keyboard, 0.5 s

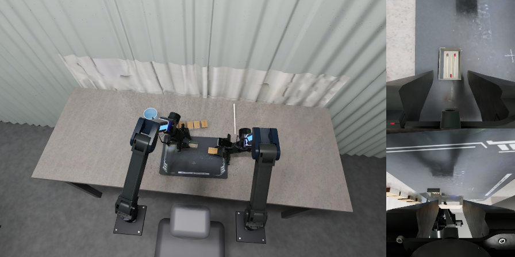R 125 1094 454, -78 61 10, -13 0 -99, 36. L -25 1126 520, 57 82 -8, -12 -1 -99, 50. Camera 1161, 0 88 48, 100 0 0

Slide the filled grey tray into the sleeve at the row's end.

R> x11 L> f13 x10
